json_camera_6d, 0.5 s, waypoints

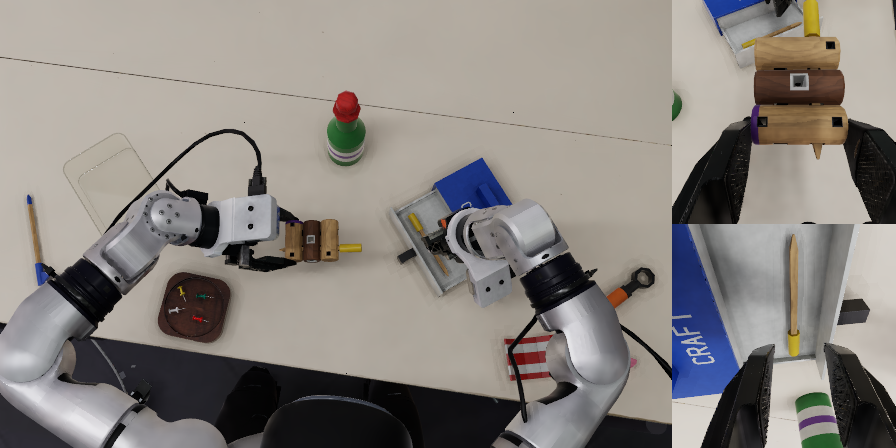R 139 20 932, -24 7 97, -87 43 -25, 29. L -59 21 858, 78 15 60, 0 97 -25, 50. Camera 970, 0 -25 -97
{"right": {"position": [0.139, 0.020, 0.932], "rotation": [0.435, 0.899, 0.040, -0.866, 0.431, -0.252], "gripper": 0.029}, "left": {"position": [-0.059, 0.021, 0.858], "rotation": [0.620, -0.196, -0.759, 0.003, 0.969, -0.248], "gripper": 0.050}}

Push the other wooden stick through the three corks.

{"right": {"position": [0.137, 0.020, 0.940], "rotation": [0.452, 0.891, 0.029, -0.867, 0.447, -0.222], "gripper": 0.030}, "left": {"position": [-0.058, 0.021, 0.858], "rotation": [0.620, -0.195, -0.760, 0.002, 0.969, -0.247], "gripper": 0.009}}
